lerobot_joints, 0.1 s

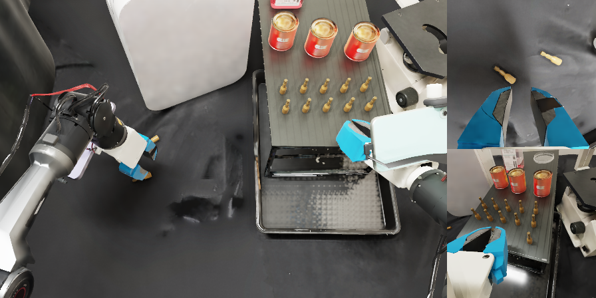R joints -25 65 -53 49 49 80, 378 -262 229, 78 24 -58, 19 -97 -14, 6. L joints -13 100 -81 -5 65 58, 365 138 63, 16 -12 -98, 89 -42 20, 26. Camera 47 -20 886, 40 -1 -92, 1 -100 2
{"right_j1.pos": -24.6, "right_j2.pos": 65.0, "right_j3.pos": -53.3, "right_j4.pos": 49.3, "right_j5.pos": 48.8, "right_j6.pos": 80.0, "right_grip.pos": 4, "left_j1.pos": -12.7, "left_j2.pos": 100.1, "left_j3.pos": -80.7, "left_j4.pos": -4.7, "left_j5.pos": 65.1, "left_j6.pos": 57.8, "left_grip.pos": 18}

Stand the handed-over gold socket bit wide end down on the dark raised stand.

{"right_j1.pos": -22.1, "right_j2.pos": 65.3, "right_j3.pos": -52.6, "right_j4.pos": 45.9, "right_j5.pos": 42.9, "right_j6.pos": 81.8, "right_grip.pos": 0, "left_j1.pos": -12.0, "left_j2.pos": 101.2, "left_j3.pos": -80.7, "left_j4.pos": -4.7, "left_j5.pos": 66.8, "left_j6.pos": 41.6, "left_grip.pos": 19}
